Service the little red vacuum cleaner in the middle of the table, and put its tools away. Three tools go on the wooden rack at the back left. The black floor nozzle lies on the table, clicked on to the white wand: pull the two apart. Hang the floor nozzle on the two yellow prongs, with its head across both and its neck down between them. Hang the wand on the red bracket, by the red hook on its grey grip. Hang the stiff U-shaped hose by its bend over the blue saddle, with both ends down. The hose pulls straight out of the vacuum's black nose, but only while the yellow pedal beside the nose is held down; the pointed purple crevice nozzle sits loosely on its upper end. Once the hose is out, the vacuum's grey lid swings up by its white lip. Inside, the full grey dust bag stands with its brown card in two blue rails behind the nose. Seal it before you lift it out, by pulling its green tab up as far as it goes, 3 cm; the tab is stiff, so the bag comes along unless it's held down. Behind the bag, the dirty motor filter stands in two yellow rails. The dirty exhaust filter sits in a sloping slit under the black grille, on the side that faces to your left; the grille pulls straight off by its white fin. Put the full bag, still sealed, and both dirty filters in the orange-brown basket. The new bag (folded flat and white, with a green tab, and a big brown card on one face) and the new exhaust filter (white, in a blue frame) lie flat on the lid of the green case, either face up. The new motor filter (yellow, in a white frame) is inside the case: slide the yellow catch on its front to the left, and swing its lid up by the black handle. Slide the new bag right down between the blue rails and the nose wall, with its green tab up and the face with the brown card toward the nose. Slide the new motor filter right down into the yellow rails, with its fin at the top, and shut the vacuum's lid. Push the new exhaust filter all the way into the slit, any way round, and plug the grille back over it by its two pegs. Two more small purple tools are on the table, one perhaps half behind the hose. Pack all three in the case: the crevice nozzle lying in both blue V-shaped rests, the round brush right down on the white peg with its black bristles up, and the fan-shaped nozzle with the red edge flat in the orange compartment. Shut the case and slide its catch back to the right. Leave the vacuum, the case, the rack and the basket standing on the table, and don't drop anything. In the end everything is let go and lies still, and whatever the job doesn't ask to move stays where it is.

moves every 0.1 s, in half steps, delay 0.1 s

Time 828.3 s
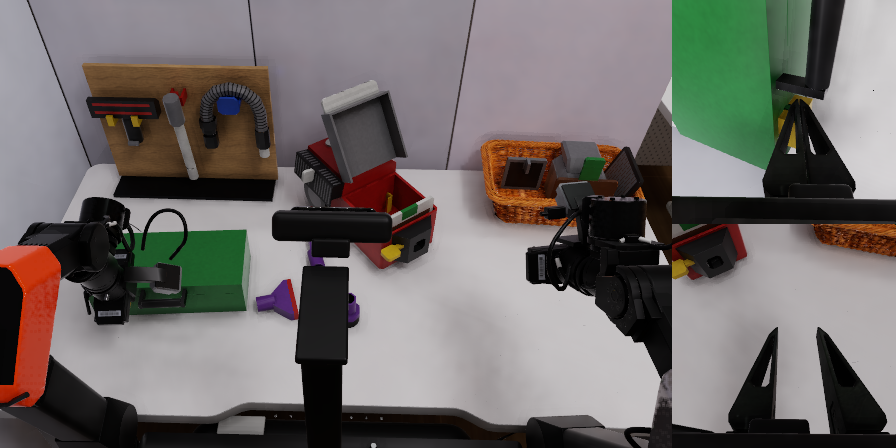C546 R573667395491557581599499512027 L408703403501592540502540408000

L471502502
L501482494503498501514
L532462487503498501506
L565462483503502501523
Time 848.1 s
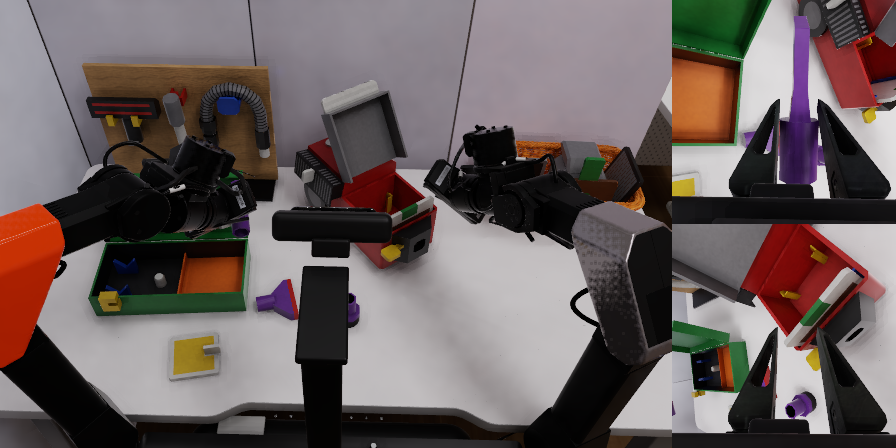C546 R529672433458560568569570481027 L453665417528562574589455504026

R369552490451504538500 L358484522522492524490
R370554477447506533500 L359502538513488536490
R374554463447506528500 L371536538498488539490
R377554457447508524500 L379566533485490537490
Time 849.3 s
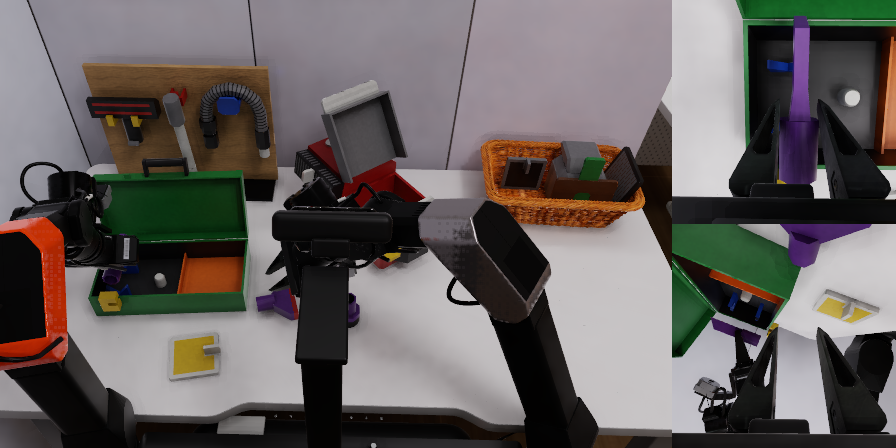C546 R464697400434575505520524405027 L401700419498585552600500504026

R434552416458510493500 L496504500
R448542428468506494500 L497498502
R474526462483504496500 L497498502
R491512489 L497498502
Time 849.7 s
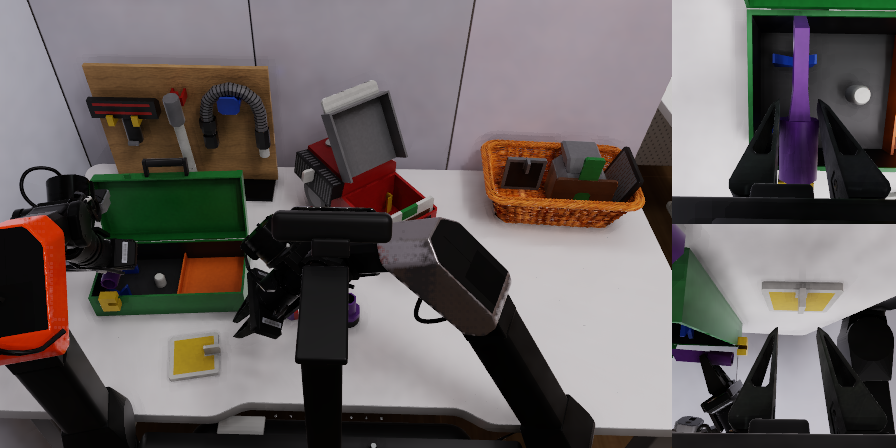C546 R453705386437577491515501401027 L401701419498585552600500504026

R498504501
hold
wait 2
L501508497
L501518497502498499490
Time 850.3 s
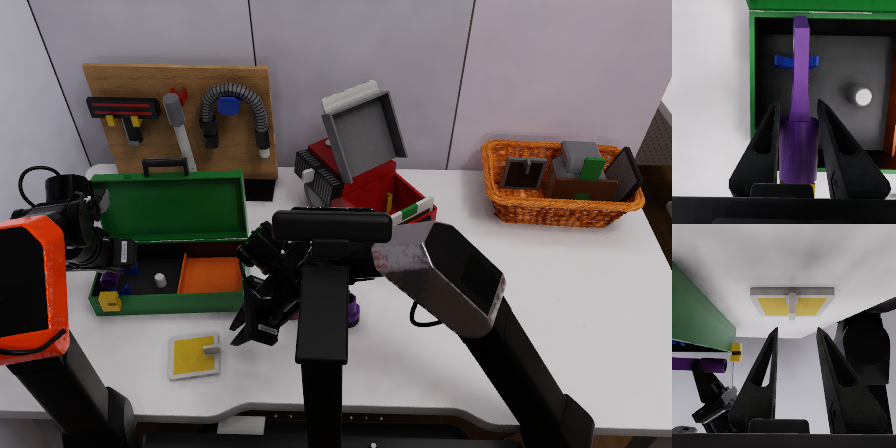C546 R453706385437577491515500401027 L400701420498585552600500504026

L501532497
L501538497
L501536497
L501534497
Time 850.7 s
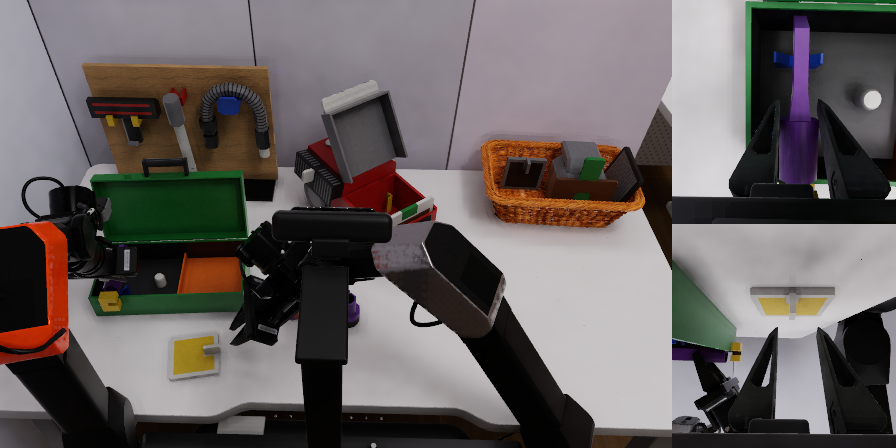C546 R453706386437577491515500401027 L400707419498584554600499505026

L502520499497500499514
L501510497
L500502500497502499512
hold
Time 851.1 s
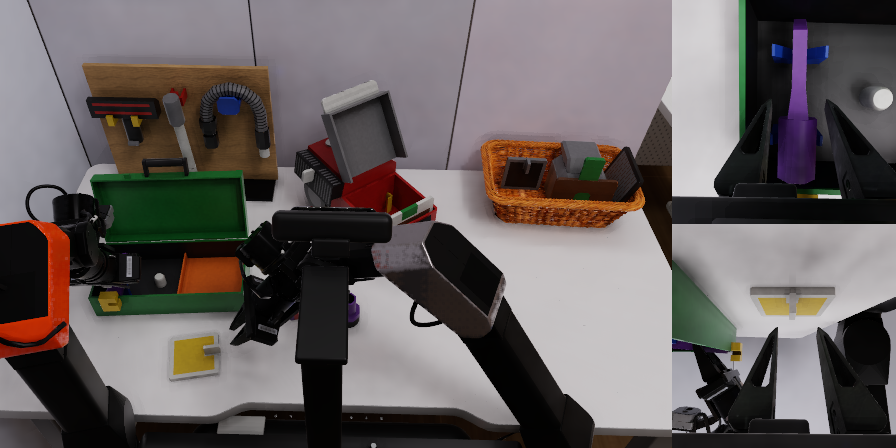C546 R453706386437577491515500401027 L400709419498585553600499505039

hold
hold
hold
hold
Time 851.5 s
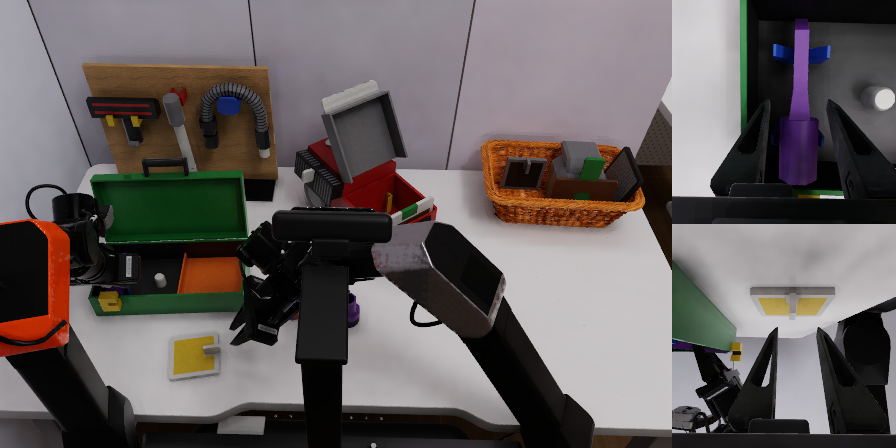C546 R453706386437577491515500401027 L400709419498585553600499505040

L502470487503500501500
L501440476506500501500
L501426471506500501500
L500430469
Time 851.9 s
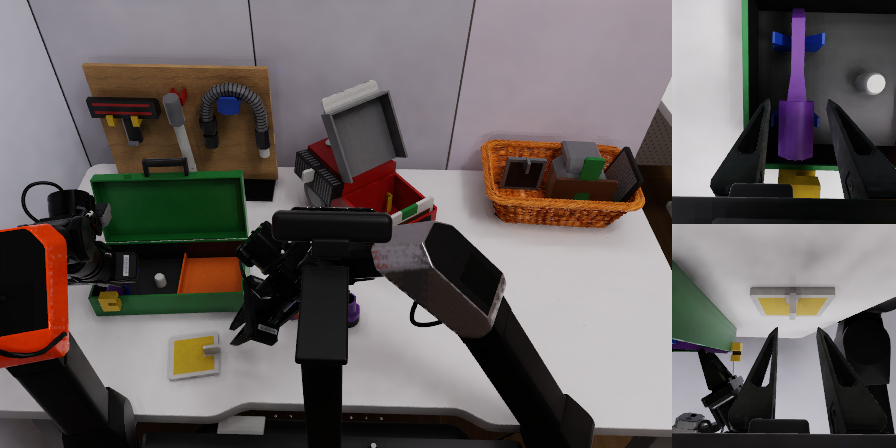C546 R453706386437577491515500401027 L401703415498586552600499505040

L499458479
L499480494
L499494498
hold
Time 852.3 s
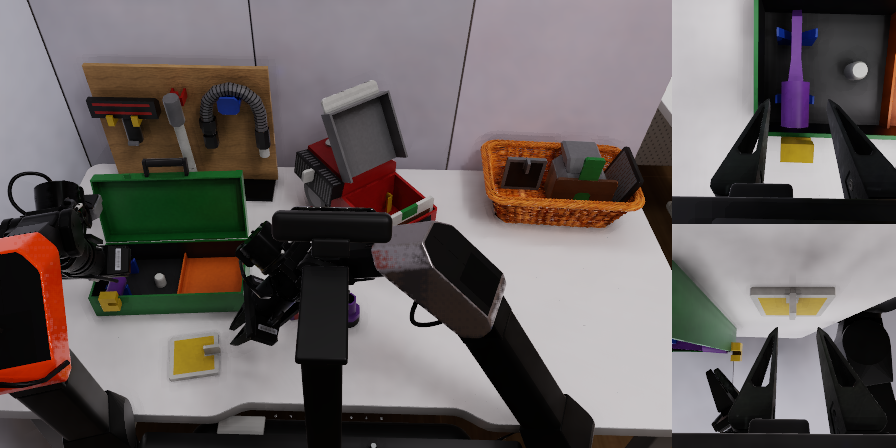C546 R453706386437577491515500401027 L401697413498585553600500505040

hold
R488516500
R474530500
R468542498
R468550494
